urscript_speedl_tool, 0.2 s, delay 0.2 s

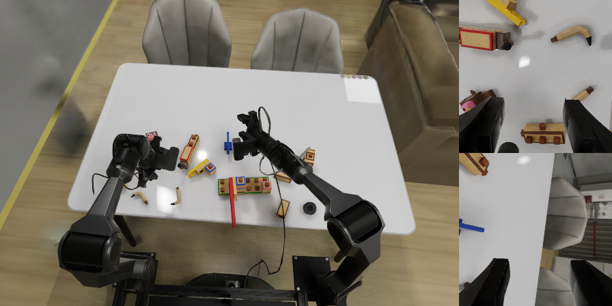R 43 748 543, -46 42 78, -8 -90 43, 47. L -230 787 412, 3 97 24, -24 24 -94, 47. Camera 960, 0 86 51, 100 0 0

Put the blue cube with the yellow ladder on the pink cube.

speedl(in_tool([0.016, -0.067, 0.041, 0.27, -0.14, 0.63]), a=5) # right
rq_move(140) # right
speedl(in_tool([0.000, 0.000, -0.002, 0.00, 0.00, 0.00]), a=5) # left
rq_move(128) # left
